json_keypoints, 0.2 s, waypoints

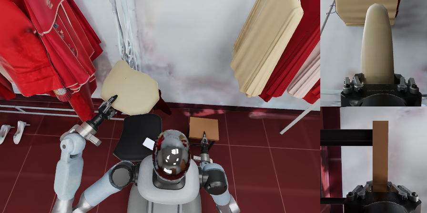R 455 -301 363, 100 -5 -4, 4 -1 100, 26. L 334 265 1034, 82 -57 7, 6 -4 -100, 65. Camera -156 29 1817, 50 3 -86, 6 -100 0
{"right": {"points": [335.0, -294.5, 367.9, 453.8, -300.6, 340.1, 455.6, -301.0, 386.0]}, "left": {"points": [235.9, 333.4, 1025.9, 336.3, 262.9, 991.7, 331.4, 266.2, 1076.7]}}

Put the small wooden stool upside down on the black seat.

{"right": {"points": [341.5, -330.8, 388.5, 461.5, -338.3, 381.0, 461.1, -338.2, 401.0]}, "left": {"points": [235.8, 333.3, 1026.1, 335.1, 263.7, 1012.4, 332.5, 265.4, 1056.5]}}
